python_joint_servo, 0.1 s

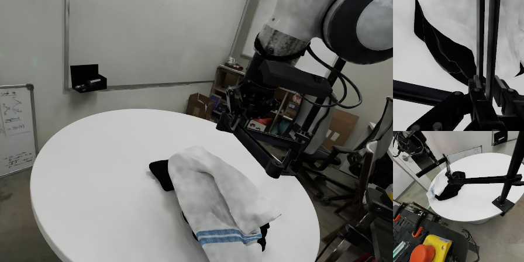R joints -12 16 11 -137 -24 159 62, 532 -8 241, 13 -9 -99, 66 75 1, 19. Camera 383 453 408, 44 -80 -41, -78 -56 27
arm.servo_j([-0.217, 0.273, 0.187, -2.393, -0.427, 2.773, 1.078])
arm.gripper.move(0.019)

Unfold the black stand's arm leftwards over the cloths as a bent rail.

arm.servo_j([-0.082, 0.209, 0.208, -2.478, -0.438, 2.747, 1.367])
arm.gripper.move(0.000)
